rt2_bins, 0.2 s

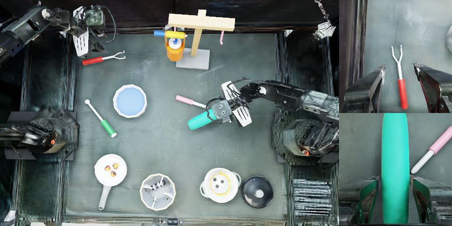R 88 -160 64, -21 45 -87, 90 43 0, 41. L 323 245 122, 5 -47 -88, -99 -14 1, 42. Camera -3 -5 843, 11 3 -99, 1 -100 -3

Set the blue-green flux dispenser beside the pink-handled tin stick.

0 118 135 124 129 130 125 255 125 139 120 136 129 130 91
